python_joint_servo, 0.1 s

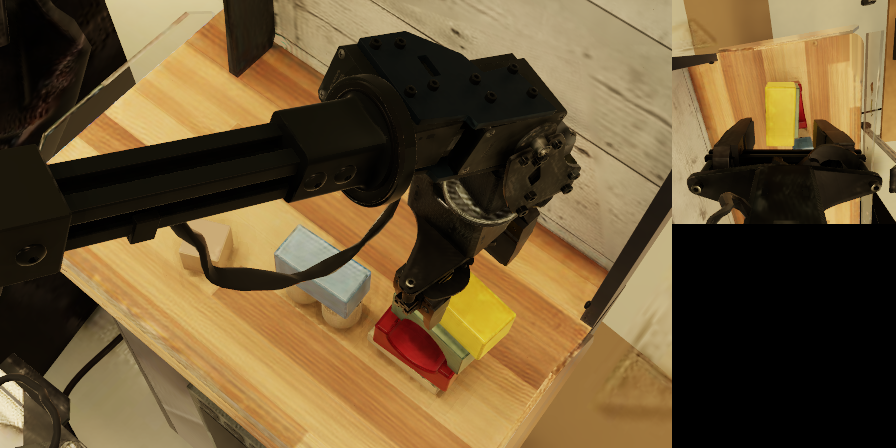R joints -20 5 18 2 68 -104, 283 -101 130, -1 1 -100, -99 13 2, 51. Camera 66 -189 615, 36 30 -89, 64 -77 0
arm.servo_j([-0.357, 0.085, 0.318, 0.032, 1.188, -1.811])
arm.gripper.move(0.051)

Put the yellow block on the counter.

arm.servo_j([-0.364, 0.093, 0.318, 0.025, 1.170, -1.814])
arm.gripper.move(0.052)
